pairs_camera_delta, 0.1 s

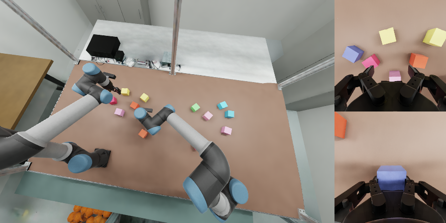R -170 90 873, 0 27 96, 99 12 -3, 51. L -457 -170 841, -1 29 96, 96 28 -7, 85. Camera 959, 0 -27 -96

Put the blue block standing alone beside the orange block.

R: position x=+0 y=+0 z=+0 rotation rx=-0.1 ry=+0.1 rz=+0.0 grip=-40 | L: position x=+9 y=-39 z=+82 rotation rx=+0.6 ry=-2.2 rz=-9.8
